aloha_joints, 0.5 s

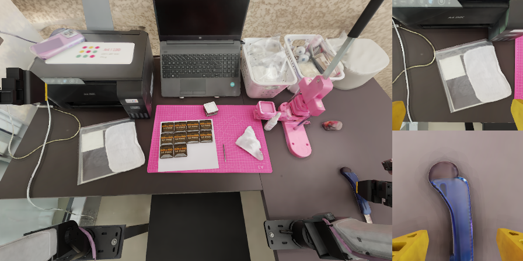R joints -79 88 46 -39 -23 -70, 114 -560 52, 41 -7 -91, -13 -99 2, 59. L joints 13 78 97 -81 5 11, 285 358 313, 47 2 -88, 2 -100 -1, 94. Camera 56 0 562, 48 -3 -88, -3 -100 2
[0.219, 1.362, 1.690, -1.416, 0.087, 0.183, 1.00, -1.374, 1.531, 0.798, -0.678, -0.396, -1.214, 0.62]

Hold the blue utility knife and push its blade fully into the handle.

[0.219, 1.362, 1.690, -1.416, 0.087, 0.183, 1.00, -1.360, 1.610, 0.729, -0.542, -0.405, -1.207, 0.63]
